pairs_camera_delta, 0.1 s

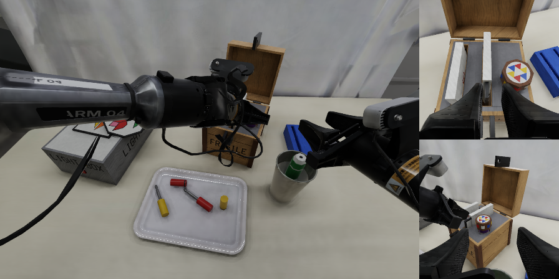R 195 -29 358, -36 -53 77, 93 -26 26, 53. L 61 -69 487, 28 -9 96, 93 28 -25, 21. Camera 492, 1 -68 -73

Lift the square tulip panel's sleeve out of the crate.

R: position x=+0 y=+0 z=+0 grip=+1 | L: position x=-2 y=+5 z=+6 rotation rx=-0.3 ry=-0.3 rz=+0.3 grip=-1
